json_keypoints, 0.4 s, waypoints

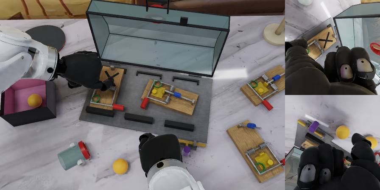R 324 -19 69, 0 1 -100, -99 17 0, 55, tips -69 -99 192, -58 -167 207, -50 -116 104, -25 -109 113, -14 -107 107. L 551 164 90, 36 -1 -93, 11 -99 5, 68, tips -42 96 214, -27 176 219, -23 116 122, -2 109 119, 11 106 111. Camera 158 -5 698, 47 4 -88, 2 -100 -4
{"right": {"points": [324.5, -19.9, 189.5, 360.9, -25.5, 69.4, 287.4, -12.7, 69.6], "thumb": [-69.1, -98.8, 192.1], "index": [-57.9, -167.1, 206.8], "middle": [-49.7, -115.8, 103.7], "ring": [-25.4, -108.6, 112.8], "little": [-14.1, -106.5, 107.5]}, "left": {"points": [507.9, 165.1, 202.1, 556.4, 120.6, 92.5, 546.4, 208.2, 88.0], "thumb": [-41.9, 96.4, 213.6], "index": [-26.7, 175.9, 218.6], "middle": [-23.3, 116.2, 121.6], "ring": [-2.4, 109.4, 119.2], "little": [11.2, 106.1, 111.4]}}

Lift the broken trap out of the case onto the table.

{"right": {"points": [324.4, -19.8, 189.5, 362.7, -25.9, 69.4, 285.7, -12.4, 69.6], "thumb": [-68.3, -99.5, 192.1], "index": [-57.7, -166.9, 206.8]}, "left": {"points": [485.7, 147.5, 203.5, 529.6, 92.7, 95.2, 544.8, 186.5, 95.6], "thumb": [-44.4, 94.1, 213.5], "index": [-29.4, 179.4, 218.8]}}
